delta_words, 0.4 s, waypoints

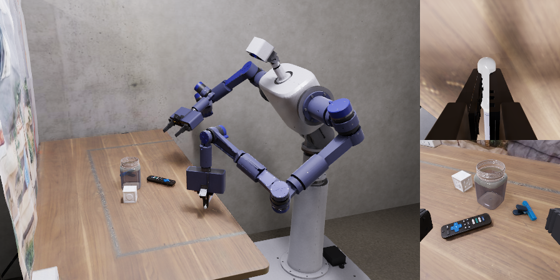R -182 666 1935, -65 44 -61, -68 0 73, 82. L -16 836 1545, 0 100 1, -97 0 25, 5. Base. Head 0 55. Camera 871, 0 34 94, 100 0 0

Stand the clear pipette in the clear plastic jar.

R right 0 tipaway 0 L left 56 up 85 away 36 tipnear 1 cw 22 tipleft 10 close 1
